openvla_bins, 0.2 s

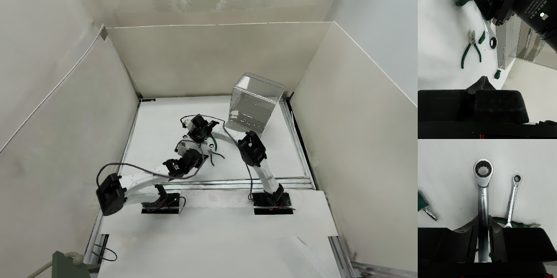R -83 12 1046, -52 21 83, 46 -75 48, 17. L -19 98 910, 36 -30 88, 42 -79 -44, 0. Camera 954, -2 -52 -85

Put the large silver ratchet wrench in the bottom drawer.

128 123 122 129 127 129 0 128 128 128 128 128 128 0
